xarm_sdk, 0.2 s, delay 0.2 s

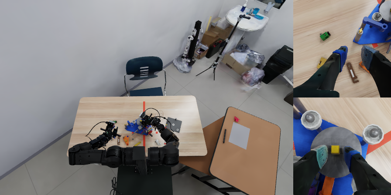R 376 23 84, 37 62 -69, 85 -52 -1, 22. L 270 219 206, 72 -27 -64, -35 -94 0, 21. Camera -172 -30 1359, 53 0 -85, -1 -100 -1
right.set_servo_cartesian([375.7, 23.5, 84.1, -179.1, -46.4, 58.1])
right.set_gripper_position(203)
left.set_servo_cartesian([270.1, 218.8, 206.0, 179.8, -50.2, -20.4])
left.set_gripper_position(194)

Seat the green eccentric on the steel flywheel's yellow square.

right.set_servo_cartesian([375.7, 22.2, 84.4, -179.1, -46.1, 57.6])
right.set_gripper_position(218)
left.set_servo_cartesian([268.5, 220.0, 203.4, 179.9, -50.0, -20.7])
left.set_gripper_position(205)
